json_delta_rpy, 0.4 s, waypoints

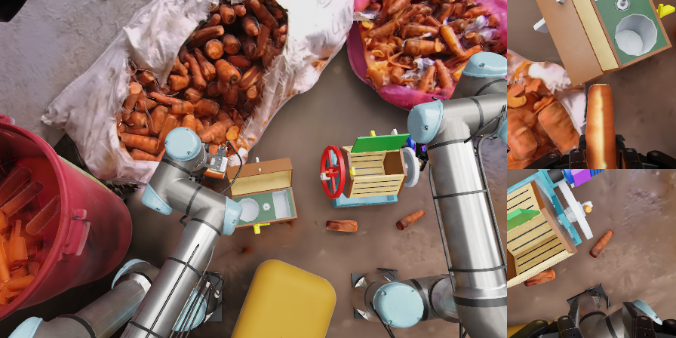R 354 -378 342, -49 -2 -87, -36 -90 23, 50. L 394 255 198, 4 -1 -100, -97 24 -4, 32. Camera 136 112 1256, 24 -1 -97, -2 -100 1

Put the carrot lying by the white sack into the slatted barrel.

{"right": {"position": {"x": -99.8, "y": -66.9, "z": -93.6}, "rotation": {"roll": -3.3, "pitch": -18.0, "yaw": -20.8}, "grip": 0.57}, "left": {"position": {"x": 61.5, "y": -111.9, "z": 103.5}, "rotation": {"roll": -0.2, "pitch": -3.0, "yaw": 5.8}, "grip": 0.00}}
